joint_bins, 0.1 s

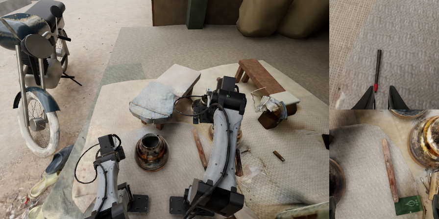R joints -14 78 100 -85 -6 -12, 276 -199 313, 46 0 -89, -1 -100 0, 98. L joints 25 50 25 -31 -1 -2, 209 249 69, 50 24 -83, 44 -90 0, 16. Camera -120 -28 802, 67 3 -74, 5 -100 1

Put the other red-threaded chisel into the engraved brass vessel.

128 128 128 128 128 128 255 132 130 125 132 130 132 48
